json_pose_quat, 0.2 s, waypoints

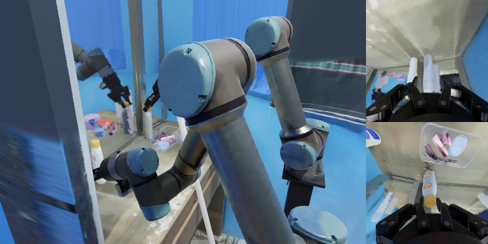R 757 -288 166, 57 4 -82, -7 100 0, 41. L 668 220 123, 83 -24 -50, 28 96 0, 67. Camera 92 791 645, 36 -84 -41, -92 -40 0
{"right": {"position": [0.757, -0.288, 0.166], "rotation": [0.300, -0.034, 0.953, 0.009], "gripper": 0.041}, "left": {"position": [0.668, 0.220, 0.123], "rotation": [0.495, 0.121, 0.857, -0.070], "gripper": 0.067}}

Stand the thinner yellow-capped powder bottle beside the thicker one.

{"right": {"position": [0.757, -0.288, 0.164], "rotation": [0.299, -0.031, 0.954, 0.010], "gripper": 0.002}, "left": {"position": [0.669, 0.220, 0.122], "rotation": [0.495, 0.121, 0.858, -0.070]}}
